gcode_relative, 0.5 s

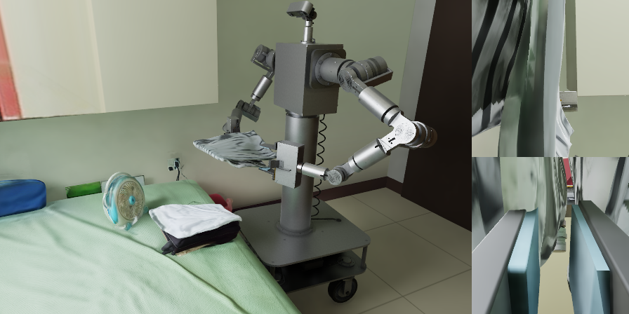R 318 -5 461, 12 99 7, 0 7 -100, 10. L 333 303 478, 49 -87 1, -4 -1 100, 82. Camera 855 1408 923, -33 -88 -34, -94 35 0

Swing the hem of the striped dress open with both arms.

T1 G91 G1 X0.0 Y0.0 Z0.0 A0.0 B0.0 C0.0 S0.0
T2 G91 G1 X-9.8 Y14.6 Z2.2
